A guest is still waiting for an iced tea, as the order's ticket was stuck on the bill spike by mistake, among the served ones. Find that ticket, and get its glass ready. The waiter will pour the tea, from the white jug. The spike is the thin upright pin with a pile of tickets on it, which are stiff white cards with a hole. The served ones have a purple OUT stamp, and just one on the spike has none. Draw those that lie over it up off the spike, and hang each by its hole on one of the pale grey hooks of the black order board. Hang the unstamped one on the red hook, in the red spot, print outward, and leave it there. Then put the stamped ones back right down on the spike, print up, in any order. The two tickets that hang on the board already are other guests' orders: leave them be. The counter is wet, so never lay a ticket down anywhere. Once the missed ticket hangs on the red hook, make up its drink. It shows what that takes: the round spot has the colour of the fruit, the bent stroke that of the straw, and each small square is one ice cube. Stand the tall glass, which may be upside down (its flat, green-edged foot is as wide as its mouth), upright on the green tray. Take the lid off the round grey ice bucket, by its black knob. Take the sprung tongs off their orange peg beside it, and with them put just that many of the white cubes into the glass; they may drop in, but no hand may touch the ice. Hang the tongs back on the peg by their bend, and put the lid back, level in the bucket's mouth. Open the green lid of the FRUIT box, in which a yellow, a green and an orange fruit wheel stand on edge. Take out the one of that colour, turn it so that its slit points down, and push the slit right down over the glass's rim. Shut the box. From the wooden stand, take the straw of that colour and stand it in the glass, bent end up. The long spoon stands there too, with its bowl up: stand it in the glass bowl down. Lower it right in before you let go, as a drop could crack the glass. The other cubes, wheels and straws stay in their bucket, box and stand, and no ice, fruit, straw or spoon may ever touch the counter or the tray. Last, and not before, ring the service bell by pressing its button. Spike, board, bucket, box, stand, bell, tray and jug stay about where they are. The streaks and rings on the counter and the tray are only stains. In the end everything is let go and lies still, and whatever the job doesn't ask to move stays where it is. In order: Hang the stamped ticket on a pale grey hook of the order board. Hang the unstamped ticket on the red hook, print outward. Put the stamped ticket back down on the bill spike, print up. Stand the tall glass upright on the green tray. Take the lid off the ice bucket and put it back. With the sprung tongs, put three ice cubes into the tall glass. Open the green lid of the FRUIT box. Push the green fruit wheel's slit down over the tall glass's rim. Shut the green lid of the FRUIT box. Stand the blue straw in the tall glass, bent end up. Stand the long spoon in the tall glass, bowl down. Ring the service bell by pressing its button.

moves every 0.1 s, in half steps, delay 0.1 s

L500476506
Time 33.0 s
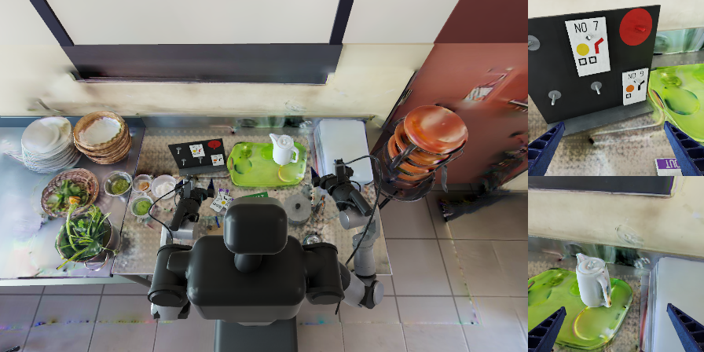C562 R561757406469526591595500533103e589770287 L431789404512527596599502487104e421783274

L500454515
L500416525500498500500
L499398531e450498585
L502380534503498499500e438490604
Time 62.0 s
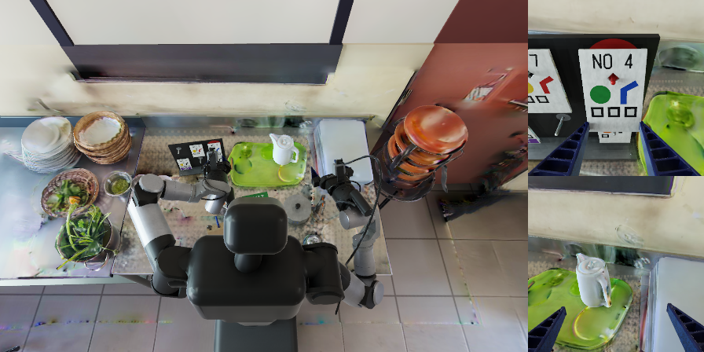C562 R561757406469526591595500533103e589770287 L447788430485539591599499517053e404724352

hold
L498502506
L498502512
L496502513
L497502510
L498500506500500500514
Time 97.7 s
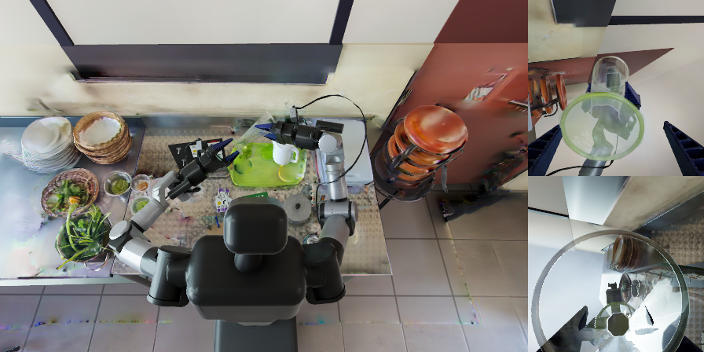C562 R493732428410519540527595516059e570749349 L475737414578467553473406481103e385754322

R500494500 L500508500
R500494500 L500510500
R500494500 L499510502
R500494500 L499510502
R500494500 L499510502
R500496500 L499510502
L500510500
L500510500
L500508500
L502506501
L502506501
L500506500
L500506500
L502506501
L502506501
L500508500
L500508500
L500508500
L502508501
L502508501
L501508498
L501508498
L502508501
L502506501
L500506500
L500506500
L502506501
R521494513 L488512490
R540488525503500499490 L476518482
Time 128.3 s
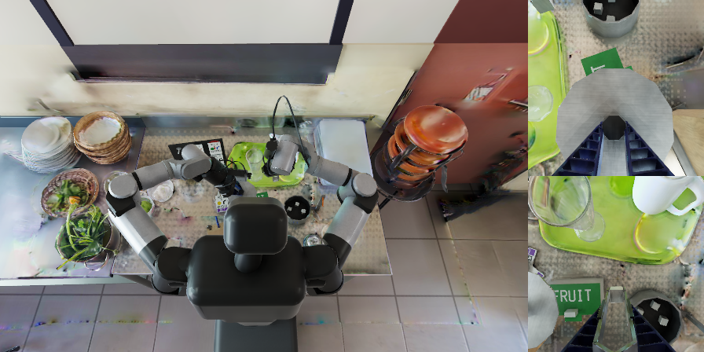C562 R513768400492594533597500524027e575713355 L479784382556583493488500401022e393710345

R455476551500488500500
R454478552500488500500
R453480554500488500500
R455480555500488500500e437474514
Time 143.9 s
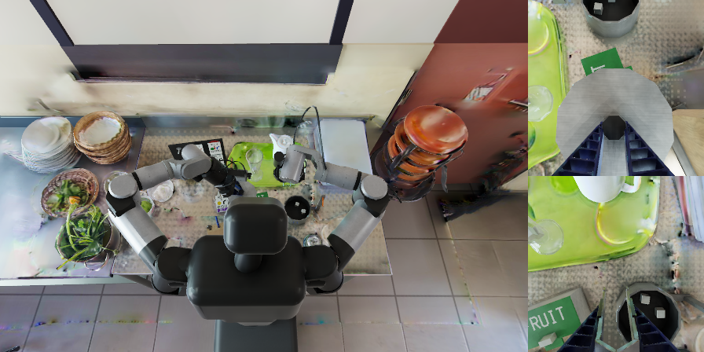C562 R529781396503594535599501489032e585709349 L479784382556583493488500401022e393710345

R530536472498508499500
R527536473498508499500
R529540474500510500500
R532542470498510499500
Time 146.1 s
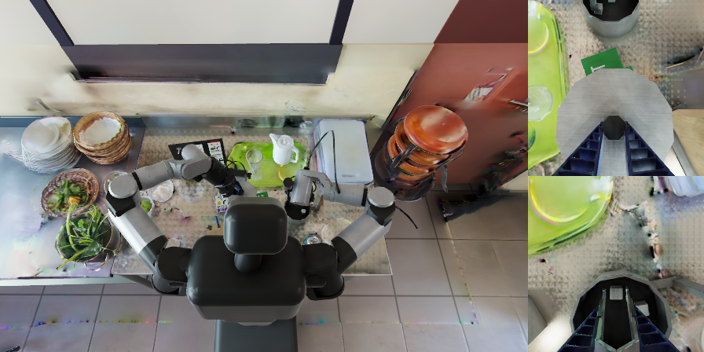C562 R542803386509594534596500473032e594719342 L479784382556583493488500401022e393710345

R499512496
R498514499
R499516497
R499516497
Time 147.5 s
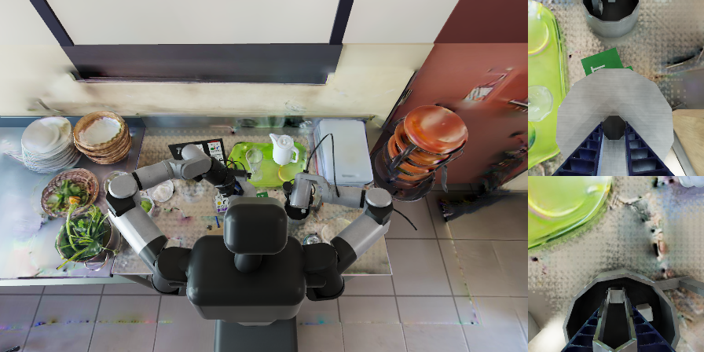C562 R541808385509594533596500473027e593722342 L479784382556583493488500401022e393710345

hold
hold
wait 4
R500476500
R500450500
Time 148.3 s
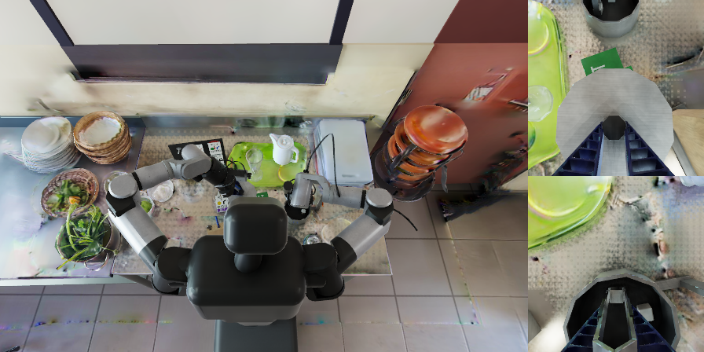C562 R542808385508594533596501473027e594721342 L479784382556583493488500401022e393710345

R490418512503498499500
R482400515501494498500
R456404539502484501500
R438416558504478501500
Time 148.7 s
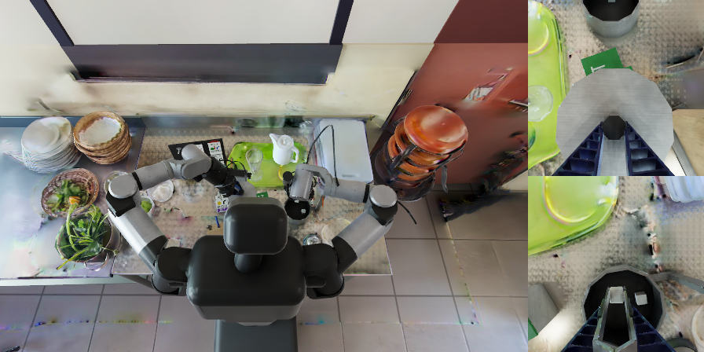C562 R539792387508594532597500477027e592714344 L479784382556583493488500401022e393710345

R428424561502476501500e444492543
R430424562502476501500e440490542
R426426560502476501500
R428426561502476501500
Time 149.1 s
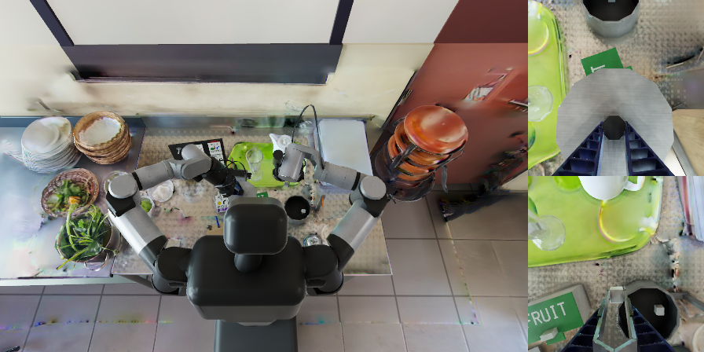C562 R525777398501594533600500495027e581711351 L479784382556583493488500401022e393710345

R426430562502474501500
R425434564502474501500
R432450556500478500500
R443462547500482500500
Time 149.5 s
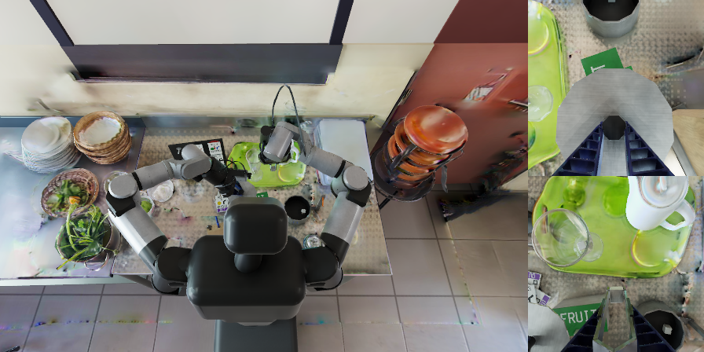C562 R510764410495594534599500515027e567706358 L479784382556583493488500401022e393710345

R449468542500482500500
R466480527500488500500
R466490527500488500500
R462494532500484500500e453488504
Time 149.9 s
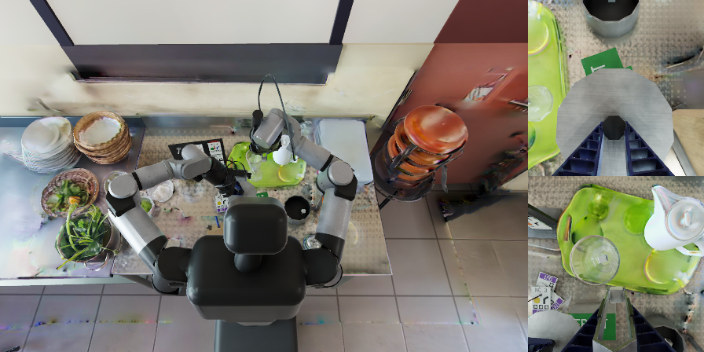C562 R500759418491594532596500527027e555704360 L479784382556583493488500401022e393710345

R461496532502486501500e451488503
R472496529502490501500
R474498521500490500500
R486496510
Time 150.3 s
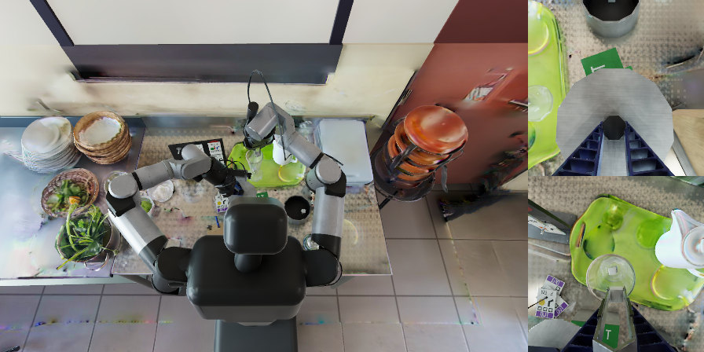C562 R493758423487594532593500537027e547703361 L479784382556583493488500401022e393710345

R492504506
R494512505500498500500
R494516505
R496514505500496500500
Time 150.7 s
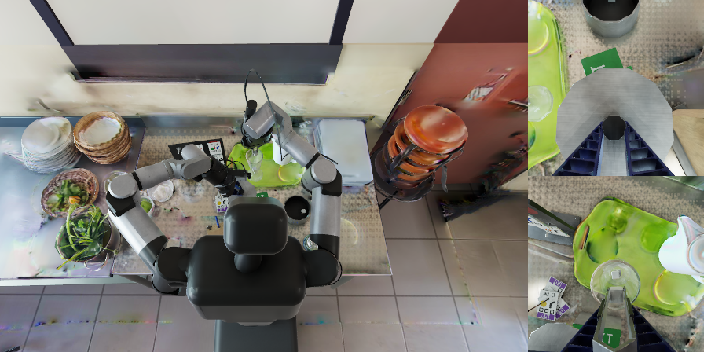C562 R492760425486594531592501539027e544703361 L479784382556583493488500401022e393710345

R494512505
R494512505
R494512505501498498500
R497508503
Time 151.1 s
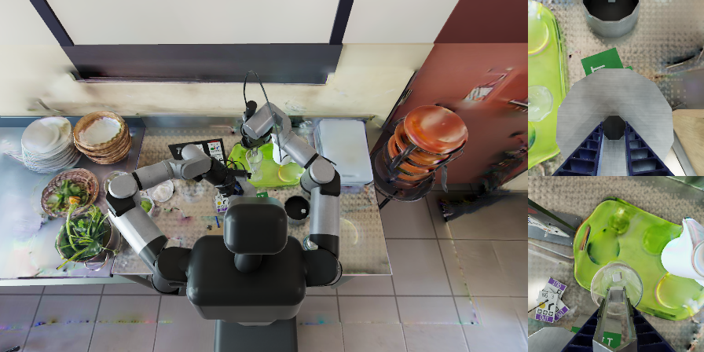C562 R491762426485594531591501541027e543704361 L479784382556583493488500401022e393710345

R497504501
hold
hold
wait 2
R500500500500500500505
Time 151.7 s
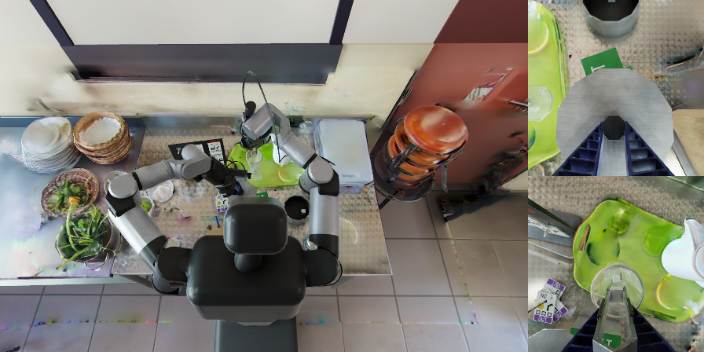C562 R490763426486594531591500541027e542705361 L479784382556583493488500401022e393710345

R500500500500500500505
hold
hold
hold
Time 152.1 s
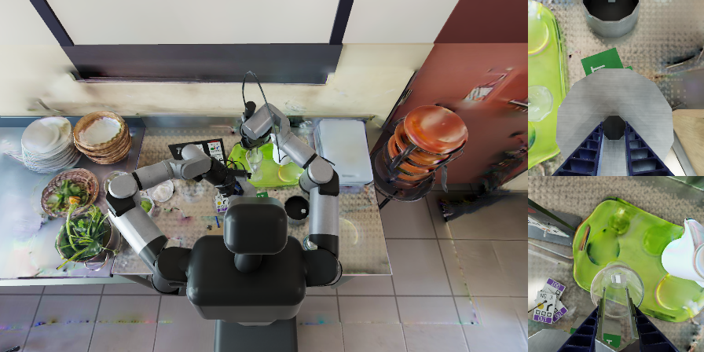C562 R490763426486594531591500541032e542705361 L479784382556583493488500401022e393710345

hold
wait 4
R511488487
R519478474500504500500
R533486456500506500500
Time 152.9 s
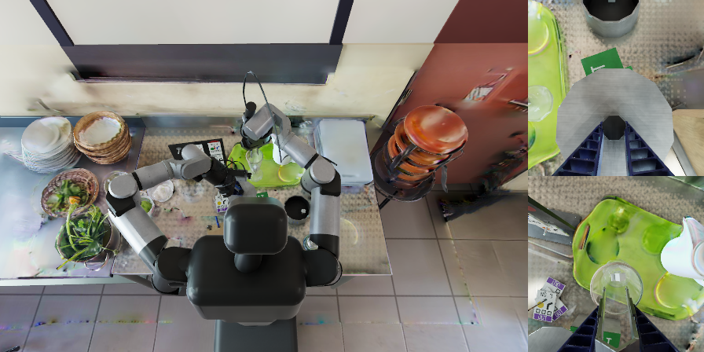C562 R492761424486594531592500540032e545704361 L479784382556583493488500401022e393710345

R537500443500506500500
R543506438500506500500
R539504437500506500500
R541506437501506498500
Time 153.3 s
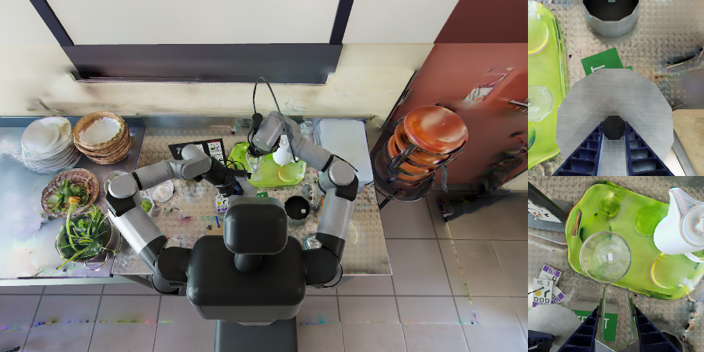C562 R500761414488594532594501534032e559704360 L479784382556583493488500401022e393710345

R541506437501506498500
R525504460
R527504460498504499500
R537506449500508500500
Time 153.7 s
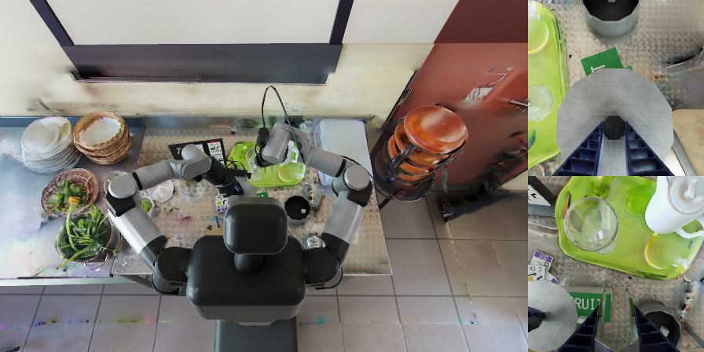C562 R506762404489594533595500530032e570703357 L479784382556583493488500401022e393710345

R548508442500508500500
R529508461
R528510465500506500500
R538514453500510500500
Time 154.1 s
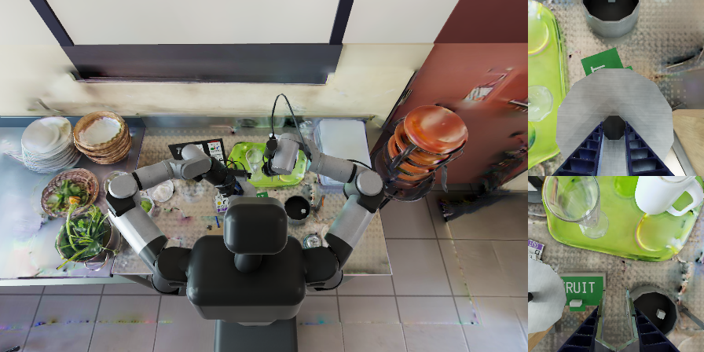C562 R514764395491594533597500525032e578703352 L479784382556583493488500401022e393710345

R549518446500508500500
R528512465
R529514467500506500500
R541520458500510500500e538492466
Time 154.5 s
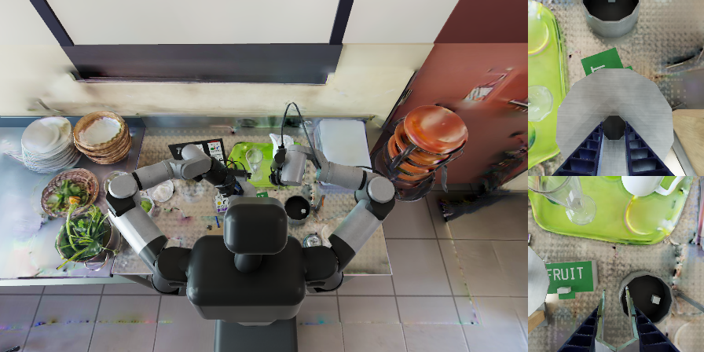C562 R522766387493594533598501519032e586703347 L479784382556583493488500401022e393710345

R551526451501510498500
R532518466
R532522470498506499500
R543528465500510500500
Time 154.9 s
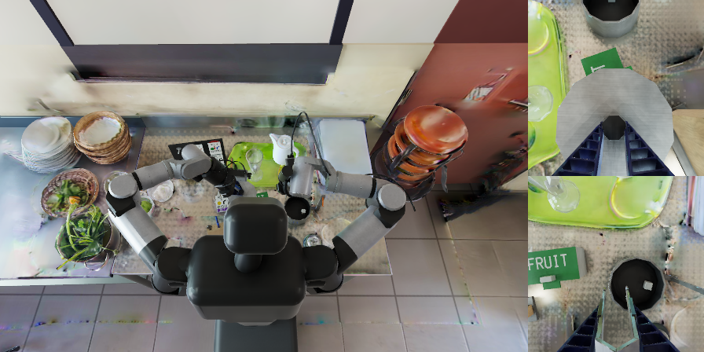C562 R529771379495594534599500513032e594702340 L479784382556583493488500401022e393710345

R553534458500510500500
R532524470
R533526475498508499500
R543534472500510500500
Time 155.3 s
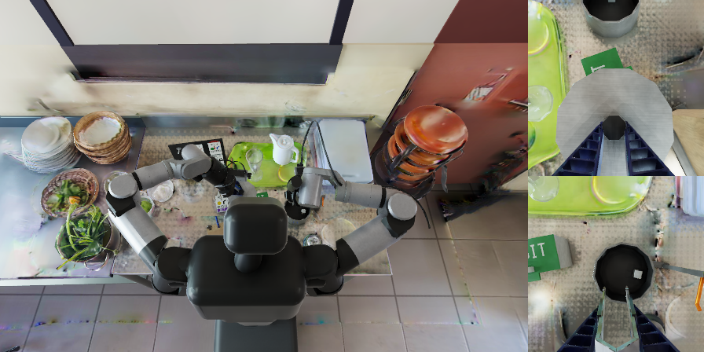C562 R537776373497594534600501507032e600702332 L479784382556583493488500401022e393710345

R554542463499510497500
R534528473498506499500
R533530477498508499500
R543540478500510500500
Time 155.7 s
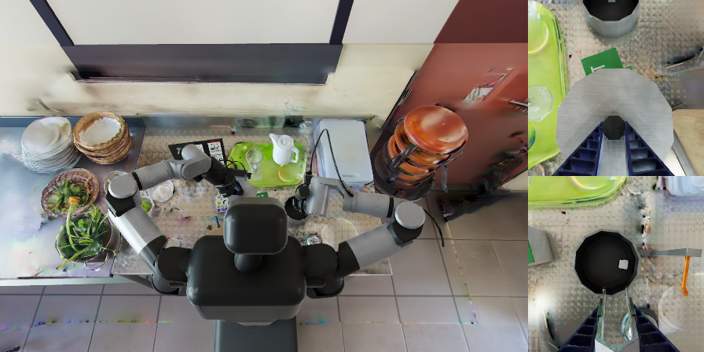C562 R546782368499594534600501501032e605701324 L479784382556583493488500401022e393710345

R552550468498510499500
R534532477498506499500
R529530480498508499500
R532532485500508500500
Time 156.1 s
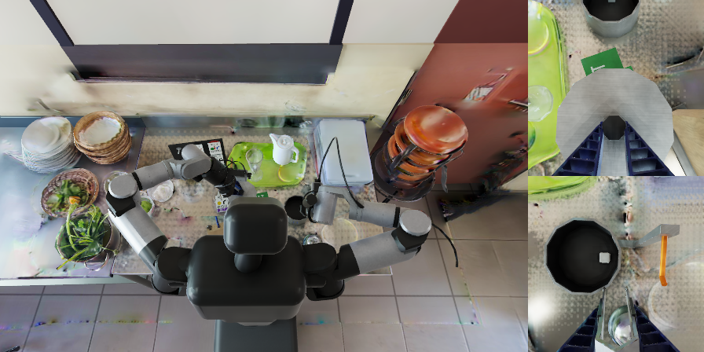C562 R554790364501594535600500495032e608701317 L479784382556583493488500401022e393710345

R536536478498508499500
R528528484498506499500
R521522486
R511512491500502500500
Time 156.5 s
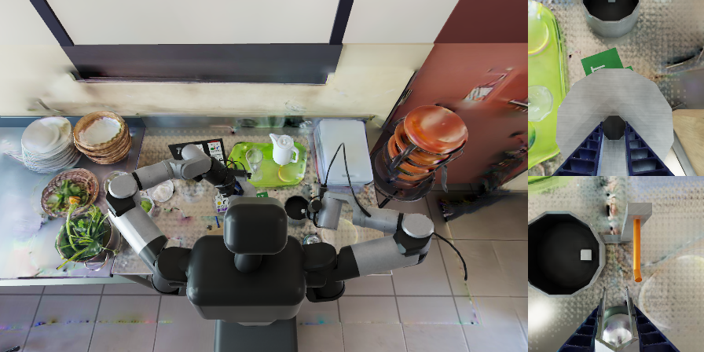C562 R560796362503594534600500490032e609700313 L479784382556583493488500401022e393710345

R508510501
R508510509500502500500
R510510509
R508508509
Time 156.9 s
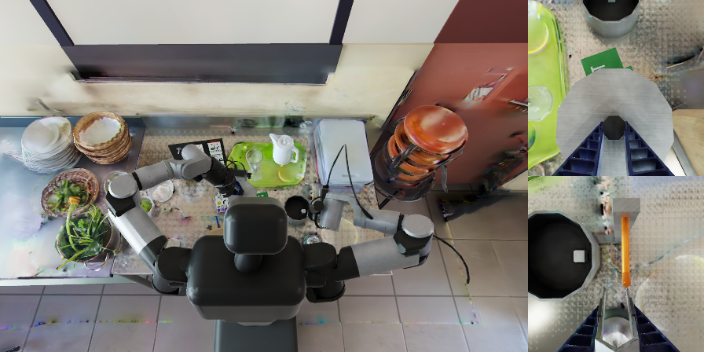C562 R562798362503594534599500489032e610701312 L479784382556583493488500401022e393710345

R508508507500502500500
R508508509
R506508508
R503504505
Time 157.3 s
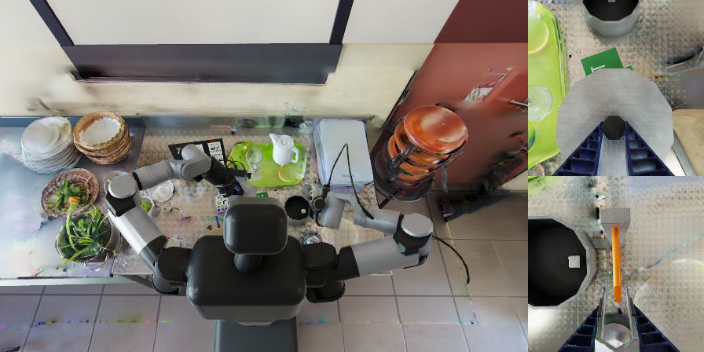C562 R563799364504594534599500488032e610701313 L479784382556583493488500401022e393710345

hold
hold
hold
R502500513
R504500527
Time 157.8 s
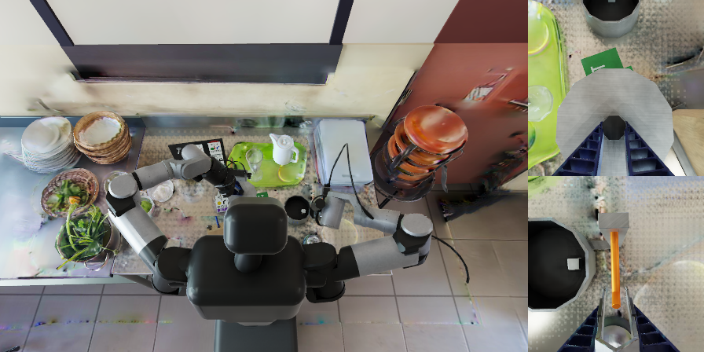C562 R563800365504594534599500488032e610702313 L479784382556583493488500401022e393710345

R505498537
R504498539
R505500537
R504500533
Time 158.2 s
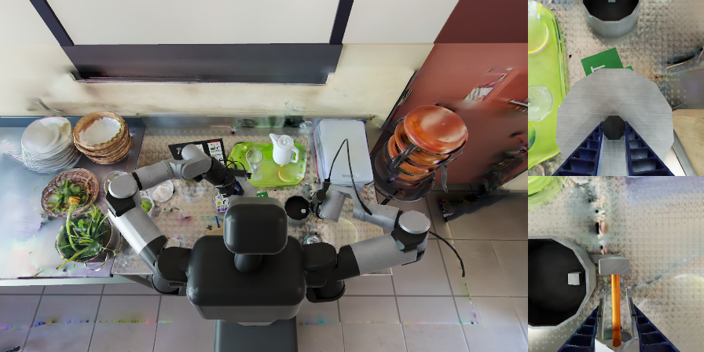C562 R564800371503594534599500489032e609703316 L479784382556583493488500401022e393710345

R503500522
R502506513
R500510506
R501514504
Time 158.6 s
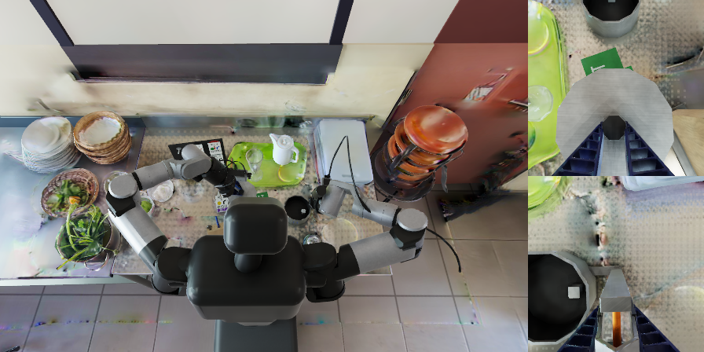C562 R565801375504594534599500488032e609705318 L479784382556583493488500401022e393710345

R501514503
R500514500
R501514498
R501510498
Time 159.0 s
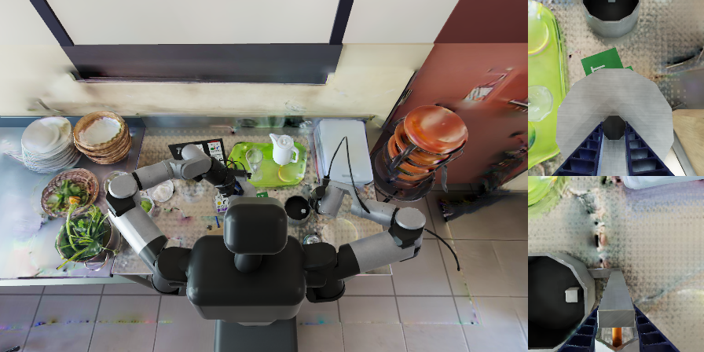C562 R565804376504594534599500489032e608706319 L479784382556583493488500401022e393710345

R500504500
hold
hold
hold
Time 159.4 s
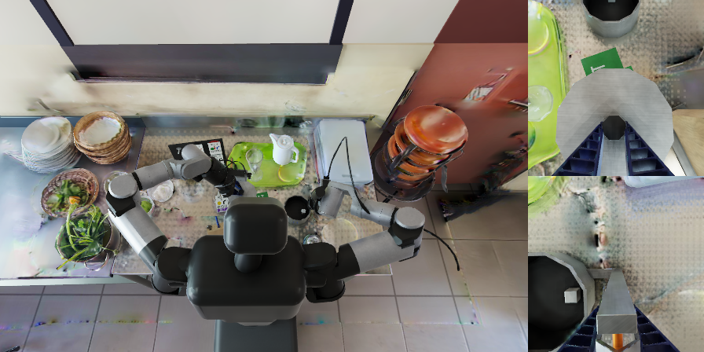C562 R565804376504594534599500489032e608707320 L479784382556583493488500401022e393710345

hold
R501502498500502500522
R501502498500502500522
R501500498500500500512
hold
